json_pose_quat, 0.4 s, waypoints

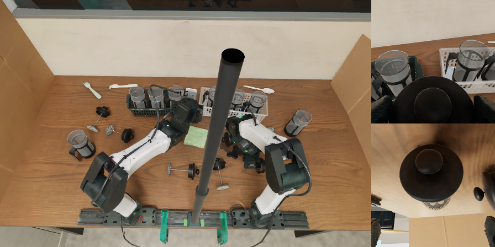R 224 -274 103, -13 -62 -78, 97 -23 2, 91. L 395 27 247, 89 -17 -42, -18 -98 1, 71. Camera -153 43 979, 53 0 -85, 2 -100 1
{"right": {"position": [0.224, -0.274, 0.103], "rotation": [0.215, 0.740, 0.584, -0.256], "gripper": 0.091}, "left": {"position": [0.395, 0.027, 0.247], "rotation": [0.052, 0.840, -0.075, 0.535], "gripper": 0.071}}

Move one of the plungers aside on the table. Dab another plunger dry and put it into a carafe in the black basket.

{"right": {"position": [0.226, -0.275, 0.106], "rotation": [0.224, 0.714, 0.608, -0.265], "gripper": 0.092}, "left": {"position": [0.436, 0.114, 0.315], "rotation": [-0.034, 0.860, 0.027, 0.509], "gripper": 0.030}}
